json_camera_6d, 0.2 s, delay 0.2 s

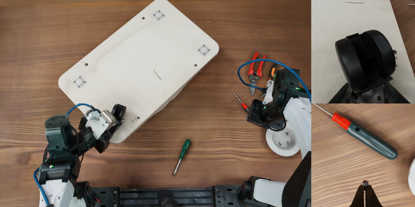R 324 55 855, -5 26 96, 93 37 -5, 2. L -124 53 794, 62 -43 65, 69 69 -20, 33. Camera 909, -1 -30 -95
{"right": {"position": [0.324, 0.055, 0.855], "rotation": [0.364, -0.893, 0.265, 0.930, 0.365, -0.048], "gripper": 0.002}, "left": {"position": [-0.124, 0.053, 0.794], "rotation": [0.363, -0.576, -0.733, 0.692, 0.693, -0.202], "gripper": 0.033}}

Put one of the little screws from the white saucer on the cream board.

{"right": {"position": [0.204, -0.008, 0.830], "rotation": [0.745, -0.645, 0.168, 0.667, 0.725, -0.173], "gripper": 0.000}, "left": {"position": [-0.126, 0.055, 0.797], "rotation": [0.369, -0.588, -0.719, 0.692, 0.691, -0.210], "gripper": 0.028}}
